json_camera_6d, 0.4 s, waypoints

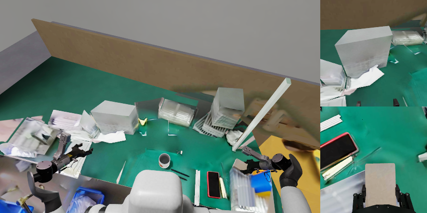R 534 385 1086, -36 38 85, 57 -64 52, 58. L -433 240 996, 33 -21 92, 92 30 -26, 71. Camera 1217, 1 -62 -78
{"right": {"position": [0.534, 0.385, 1.086], "rotation": [-0.740, -0.673, -0.011, 0.570, -0.635, 0.521], "gripper": 0.058}, "left": {"position": [-0.433, 0.240, 0.996], "rotation": [0.220, -0.929, -0.296, 0.917, 0.301, -0.263], "gripper": 0.071}}

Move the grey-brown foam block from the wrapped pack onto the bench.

{"right": {"position": [0.535, 0.375, 1.076], "rotation": [-0.744, -0.668, -0.015, 0.567, -0.643, 0.516], "gripper": 0.048}, "left": {"position": [-0.433, 0.240, 0.996], "rotation": [0.220, -0.929, -0.296, 0.917, 0.301, -0.263], "gripper": 0.071}}
